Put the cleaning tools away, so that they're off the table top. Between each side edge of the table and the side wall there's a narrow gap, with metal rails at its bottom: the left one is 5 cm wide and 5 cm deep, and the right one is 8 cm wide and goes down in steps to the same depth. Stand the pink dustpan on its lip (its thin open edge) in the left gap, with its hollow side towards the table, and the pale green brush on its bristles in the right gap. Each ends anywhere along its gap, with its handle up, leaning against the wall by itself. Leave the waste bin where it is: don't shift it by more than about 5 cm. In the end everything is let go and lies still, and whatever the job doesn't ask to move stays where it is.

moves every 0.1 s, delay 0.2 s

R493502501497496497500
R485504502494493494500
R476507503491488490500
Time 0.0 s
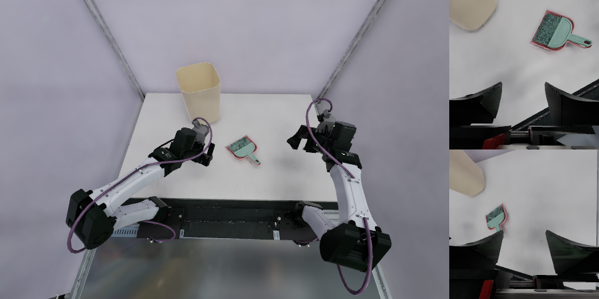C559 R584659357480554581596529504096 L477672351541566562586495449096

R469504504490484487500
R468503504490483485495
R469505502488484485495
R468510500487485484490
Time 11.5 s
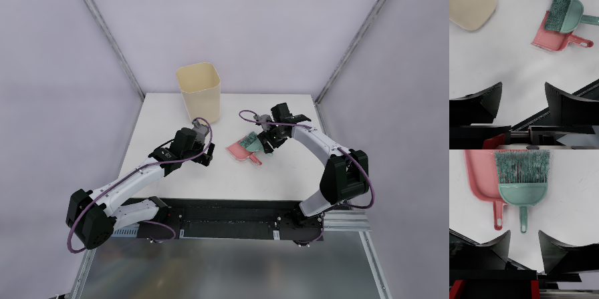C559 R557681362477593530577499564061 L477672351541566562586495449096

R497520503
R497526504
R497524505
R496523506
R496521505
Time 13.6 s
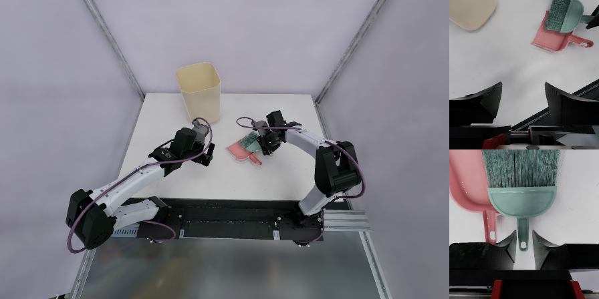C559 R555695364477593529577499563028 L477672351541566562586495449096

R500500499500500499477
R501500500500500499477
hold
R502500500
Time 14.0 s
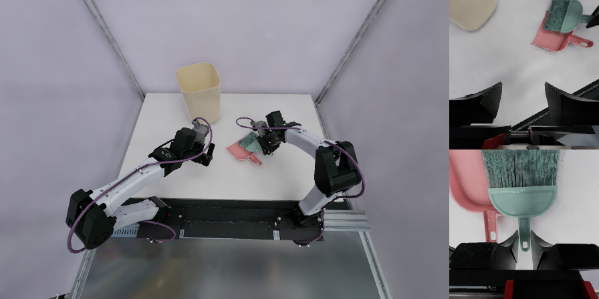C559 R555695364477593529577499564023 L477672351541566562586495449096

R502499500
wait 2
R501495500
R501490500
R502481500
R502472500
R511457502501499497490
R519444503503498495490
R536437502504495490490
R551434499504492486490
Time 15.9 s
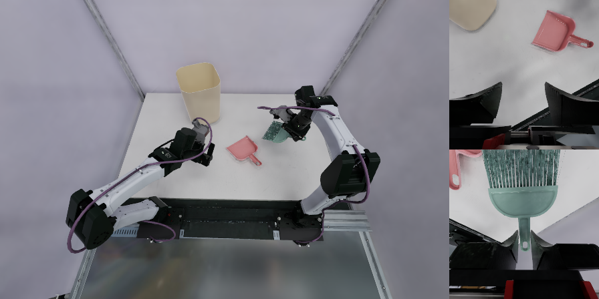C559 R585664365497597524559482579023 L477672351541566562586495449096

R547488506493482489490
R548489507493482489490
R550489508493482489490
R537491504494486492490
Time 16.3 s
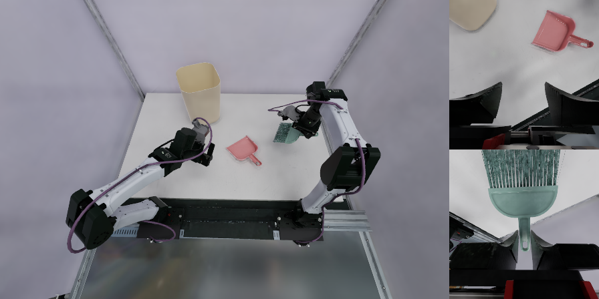C559 R598662367504598517545483588023 L477672351541566562586495449096

R537493503494487491490
R538492502493487491490
R546492505493487489490
R538493503494490491490
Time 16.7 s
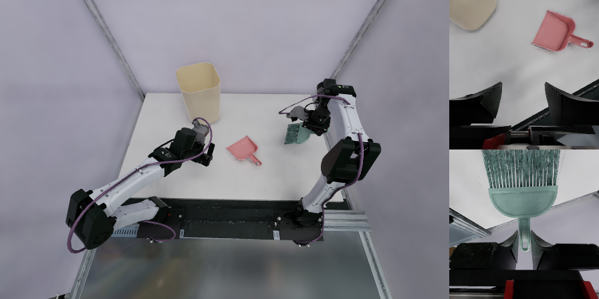C559 R610662369510599513533485593023 L477672351541566562586495449096

R541494500492491490490
R542493500491490489490
R545492502491489489490
R539494499492491491490
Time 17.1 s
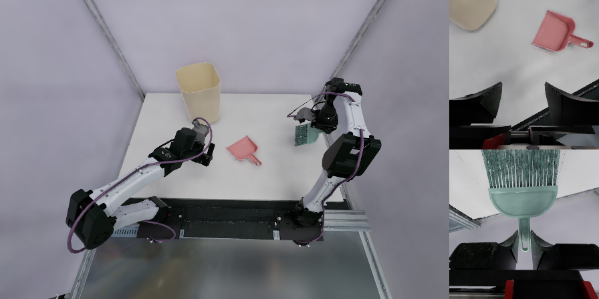C559 R621662372517598508524488596023 L477672351541566562586495449096

R537494495492493491490
R531492495493494492490
R528491495493494493490
R525493496494495494490
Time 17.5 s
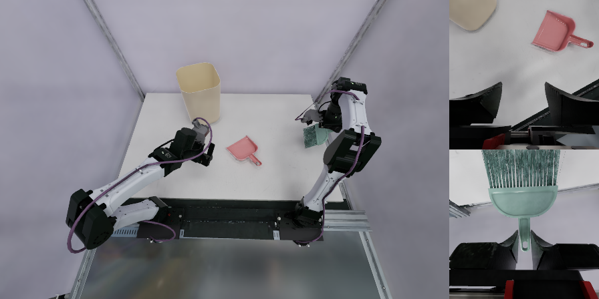C559 R632662373525597503516492598023 L477672351541566562586495449096

R523494494494496494490
R520494493494497495490
R518492494495497495490
R517492495496497496490
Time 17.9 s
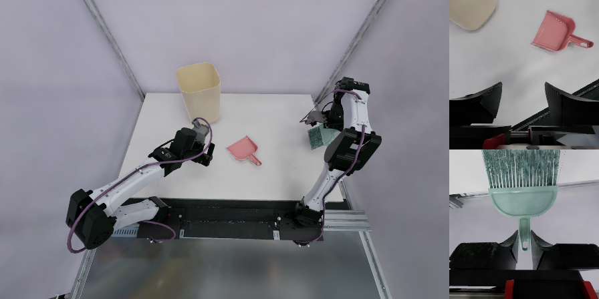C559 R637662373530595500511496599023 L477672351541566562586495449096

R516493493496498496490
R516493493496498496490
R514493494496499497490
R511493495497499498490
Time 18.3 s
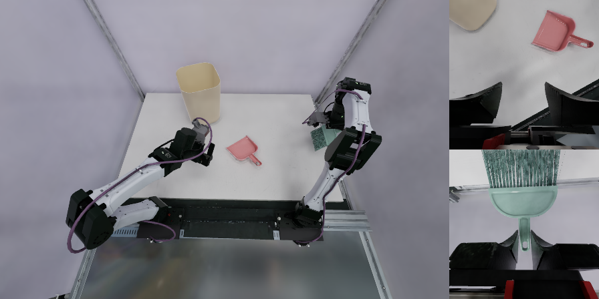C559 R640662373532595499509498600023 L477672351541566562586495449096

R509493495
R507493493
R506493493
R506493493
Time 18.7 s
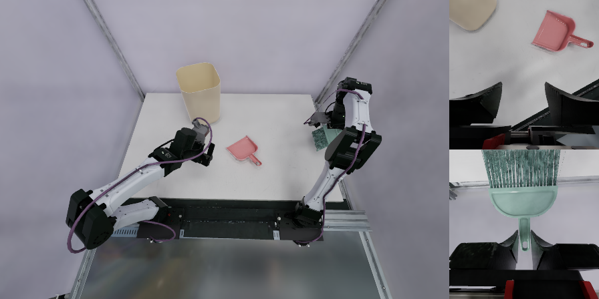C559 R642662374533594498508499600023 L477672351541566562586495449096

R506494494
R504497495
R501499497
hold
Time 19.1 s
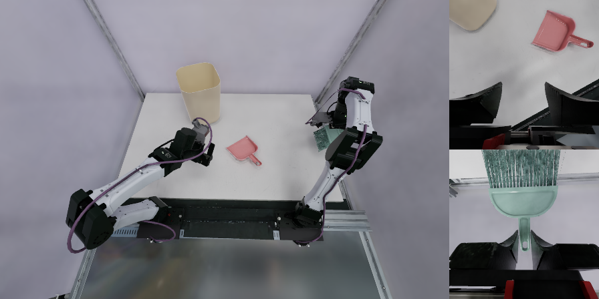C559 R643661372534594497508500600023 L477672351541566562586495449096

hold
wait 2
R503497508501500494490
R507494515501500489490
R512489525502500482490
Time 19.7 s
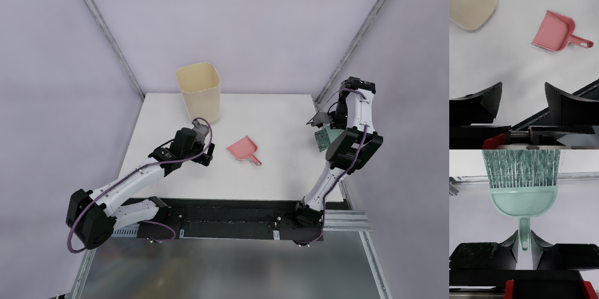C559 R644660372535594496508501600023 L477672351541566562586495449096

R513486534503499477490
R514482539504499473490
R515479539505500471490
R520477538506501470490
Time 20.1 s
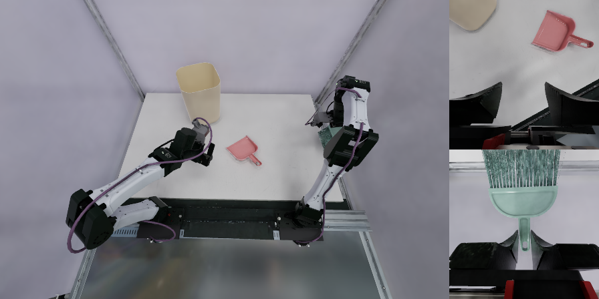C559 R647659376547588494506503600023 L477672351541566562586495449096

R523477536506502469490
R530487527506502476490
R536496519506502482490
R531502512505501489490
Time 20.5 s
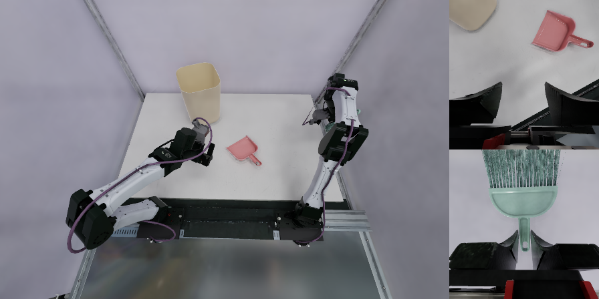C559 R652657386567574495506502600023 L477672351541566562586495449096

R527507506504501492490
R519512503503501495490
R510517505502500496490
R505521506503500497490
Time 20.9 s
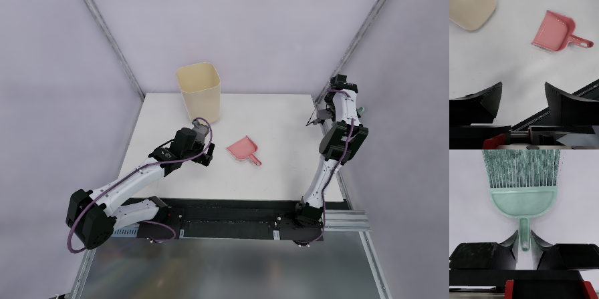C559 R659659389573568496506499600023 L477672351541566562586495449096

R504525506504500497490
R504529505505500498490
R504527505505500498490
R504518506506500498490
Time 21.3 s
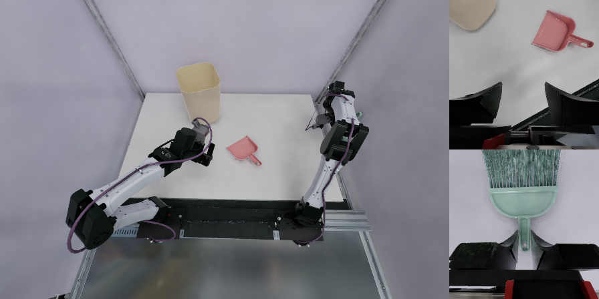C559 R661668388573568494506502600023 L477672351541566562586495449096

R504512508507500499490
R504512507506500501490
R504513506505500502490
R503513504504500503490
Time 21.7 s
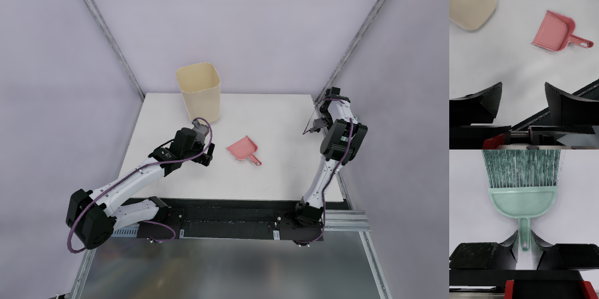C559 R661674389573568495506501600023 L477672351541566562586495449096

R503515503503500504490
R502517503503500504490
R502517503503500505490
R503518503503500505490
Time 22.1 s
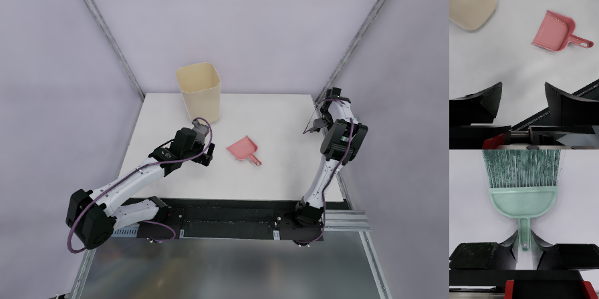C559 R662676389572570497506499600023 L477672351541566562586495449096

R503517502503500505490
R502514502503501504490
R501510503503500502490
R500508504
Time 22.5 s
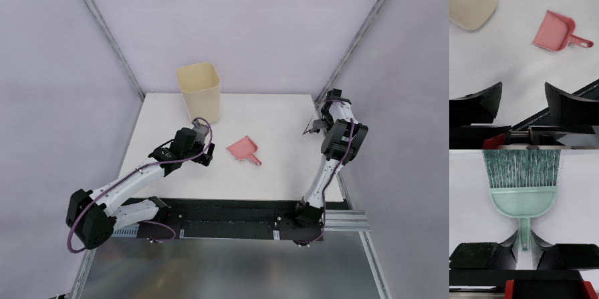C559 R662679389569572497506499600023 L477672351541566562586495449096

R500507504
R500507503
R500507503
R500506503
R499506502
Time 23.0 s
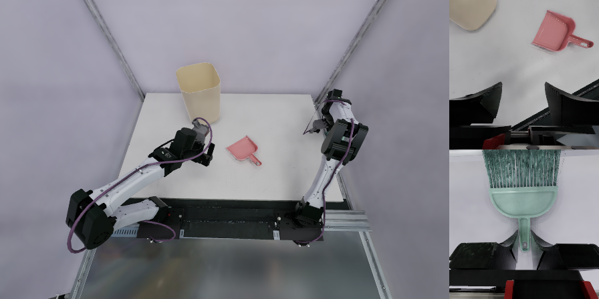C559 R663680389569573497506498600023 L477672351541566562586495449096

R499506501
R499505501
R499505501
R499505501
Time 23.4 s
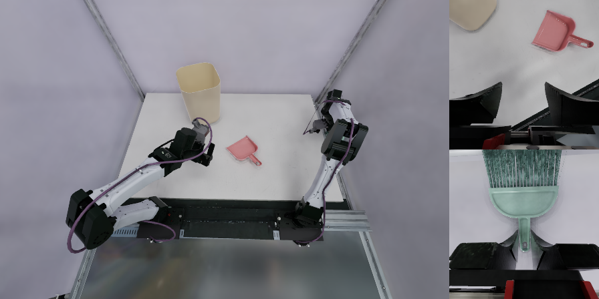C559 R663680389569572497506498600023 L477672351541566562586495449096

R499505501
R499505501
R499505501
R499505501
R499505501
R499505501
R499505501
R500505501501500502535
R499505501501500502535
R500504501501500502533
hold
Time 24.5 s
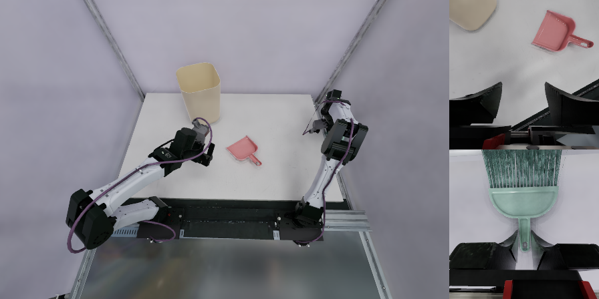C559 R663681390569573498506497600039 L477672351541566562586495449096

R502497498
R502496498
R501496499
R488490499
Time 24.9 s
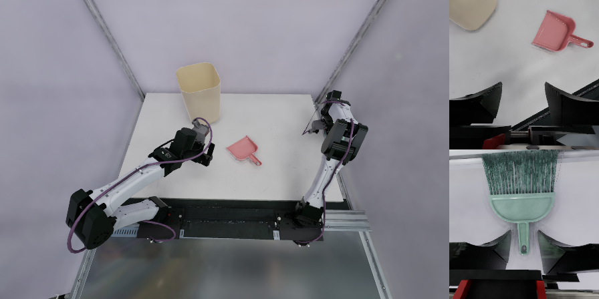C559 R662682390567574499506496600057 L477672351541566562586495449096

R476484500
R467480499
R463475501
R465471501
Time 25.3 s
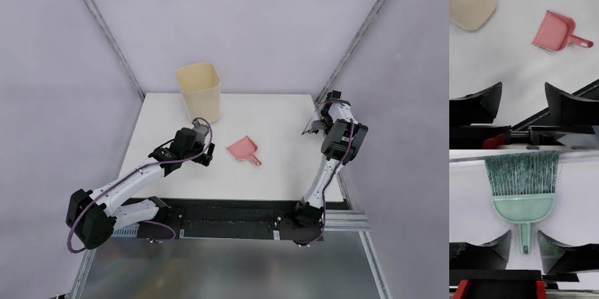C559 R661683389566575498507497600057 L477672351541566562586495449096

R477469499501501497500
R484467498502501497500
R488465497503502496500
R486466498503501496500
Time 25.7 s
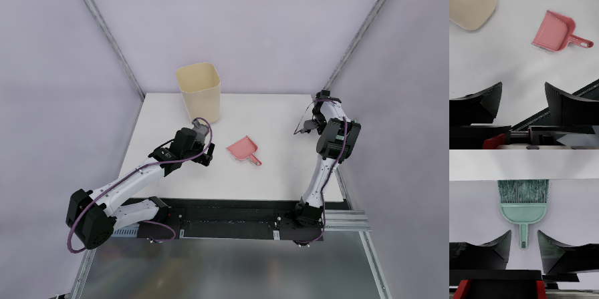C559 R651683390565576496506500600057 L477672351541566562586495449096

R484467500503500496500
R484466501503499496500
R486465500504500496500
R488465500504500496500
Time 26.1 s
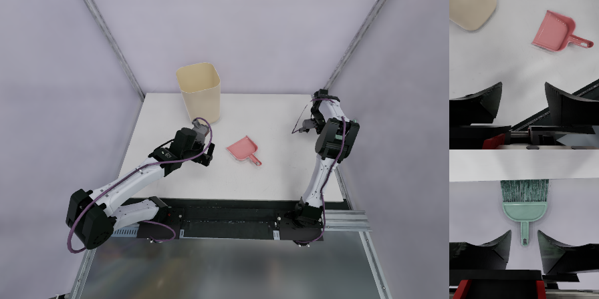C559 R649682390565576495507500600057 L477672351541566562586495449096

R489465500504500496500
R491465500504500496500
R493467500504499496500
R494468500504499496500
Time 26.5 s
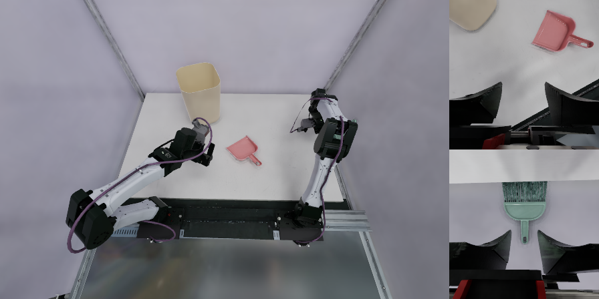C559 R646681390565576495508500600057 L477672351541566562586495449096

R495469500504499496500
R495469500504499496500
R495469500504499496500
R495471500503499497500
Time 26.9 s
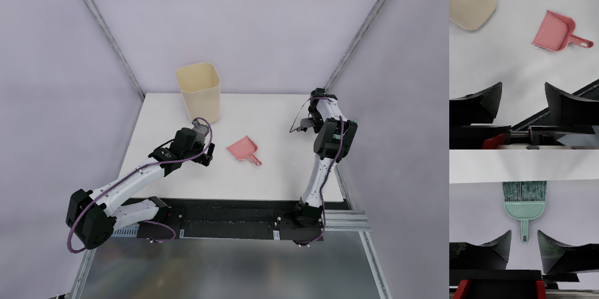C559 R646680390565575495508500600057 L477672351541566562586495449096

R497479500502500498500
R500492500
R501504499
R501509498
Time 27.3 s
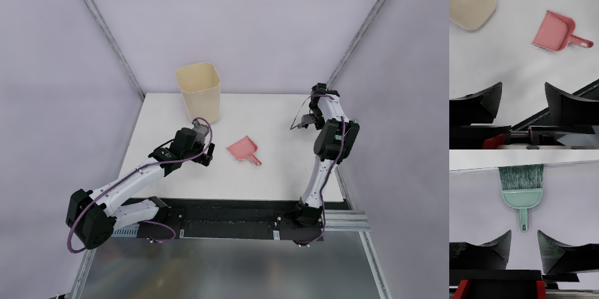C559 R645671391568573499507495600057 L477672351541566562586495449096

R501509499
R501509500
R501509500
R501508500
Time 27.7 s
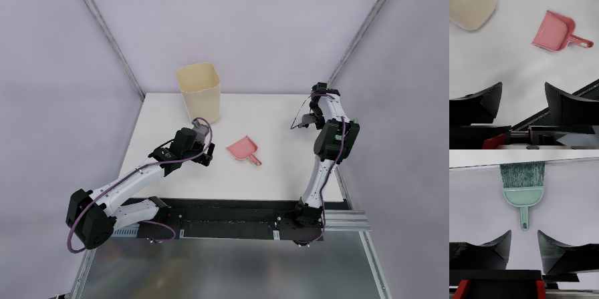C559 R644670390568573498507496600057 L477672351541566562586495449096

R501508500
R501508500
R501508500
R501506500
R501504500
hold
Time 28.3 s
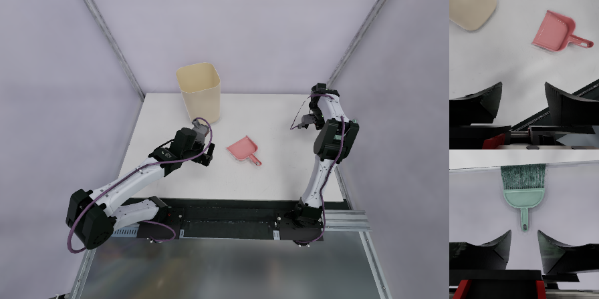C559 R644672390568573497507497600057 L477672351541566562586495449096

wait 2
R486500496505501504500
R472499491508503508500
R459498486512505512500
R449487487516506514500
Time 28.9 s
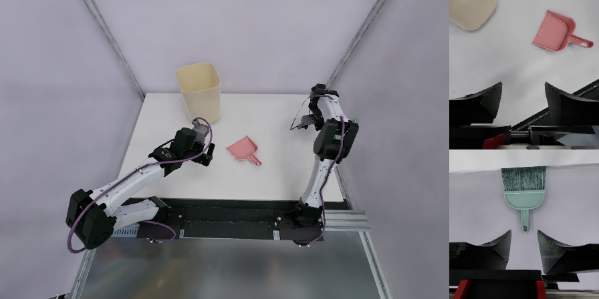C559 R644674389567574496508498600057 L477672351541566562586495449096

R446478487519506515500
R447479486518507516500
R448486481516509517500
R448492480514509517500
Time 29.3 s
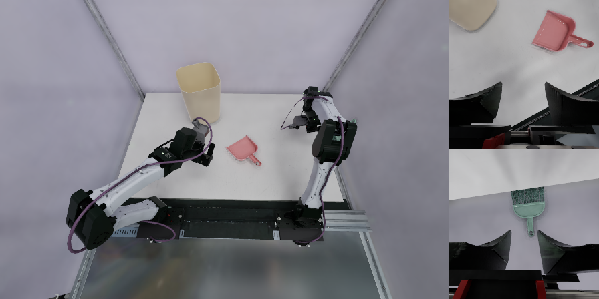C559 R632675386559581501514489598057 L477672351541566562586495449096

R447495479512510517500
R446495479512510517500
R446493479512510518500
R446494477512511518508
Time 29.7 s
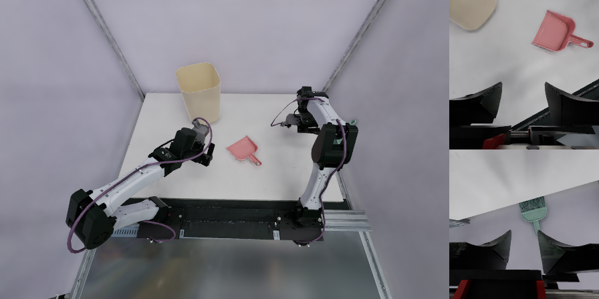C559 R618675382549587506524480595057 L477672351541566562586495449096

R446494477511512518508
R445495477511512518506
R458495483508509514500
R459496482507509514500
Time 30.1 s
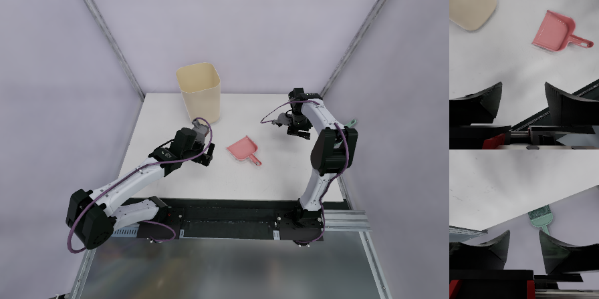C559 R604675377537592511536475590064 L477672351541566562586495449096

R458496481507510515500
R452497478507511517500
R458495482507509514500
R457494484507509515508
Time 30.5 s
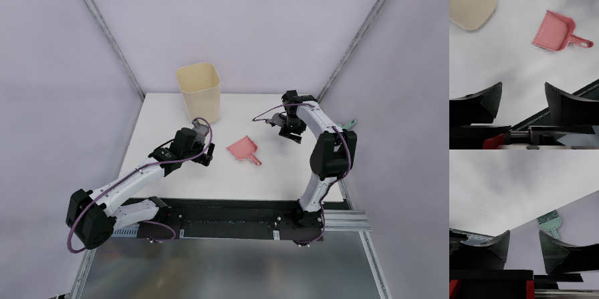C559 R593676372529595512546476585065 L477672351541566562586495449096

R456496483507511515508
R451498480506512517506
R458496485506509515500
R457496486506510516500
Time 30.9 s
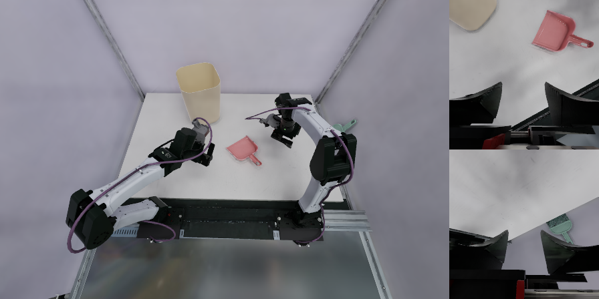C559 R582677367521597513556478580072 L477672351541566562586495449096

R456497485506511516500
R449499482506512517500
R455498485506509515500
R454497486506510516500
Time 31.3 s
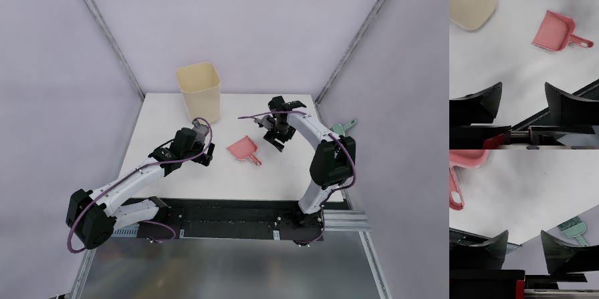C559 R572678363513598513565481573072 L477672351541566562586495449096

R455498487505512516500
R451500485504513517500
R456499488504510516500
R459500490504509515500
